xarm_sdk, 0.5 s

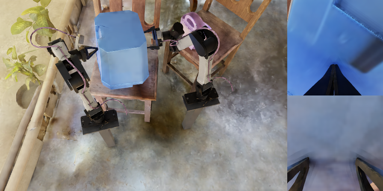R 308 -33 260, -8 99 9, 80 1 60, 78. L 296 240 276, 27 -95 -16, -80 -31 51, 0. Camera -469 160 1166, 44 -11 -89, -23 -97 0
right.set_servo_cartesian([308.4, -32.6, 260.3, 81.1, -52.3, -168.1])
right.set_gripper_position(740)
left.set_servo_cartesian([295.9, 239.8, 275.6, 107.3, -57.5, 1.0])
left.set_gripper_position(0)

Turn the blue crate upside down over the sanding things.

right.set_servo_cartesian([293.8, -2.2, 230.0, 81.3, -43.5, -169.6])
right.set_gripper_position(744)
left.set_servo_cartesian([302.6, 228.7, 231.1, 103.6, -59.3, 0.6])
